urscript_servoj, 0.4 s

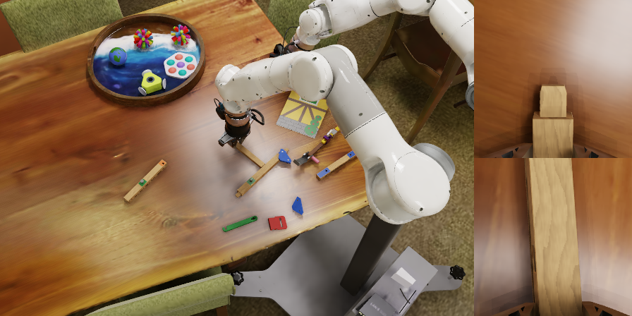R joints 10 -73 -63 -58 78 8 30, 599 -146 17, 28 21 -94, 95 -21 24, 22. L joints -18 -104 103 -65 168 45 -10, 499 155 20, 1 -1 -100, 1 -100 1, 19. Camera -33 693 1204, 36 -36 -86, -71 -70 0
servoj([0.1774, -1.2817, -1.1028, -1.0210, 1.3545, 0.1445, 0.5282]) # right
rq_move(186) # right
servoj([-0.3191, -1.8180, 1.7980, -1.1329, 2.9288, 0.7770, -0.1670]) # left
rq_move(195) # left

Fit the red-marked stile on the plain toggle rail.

rq_move(255) # right
servoj([-0.3207, -1.8206, 1.7978, -1.1357, 2.9264, 0.7759, -0.1665]) # left
rq_move(161) # left
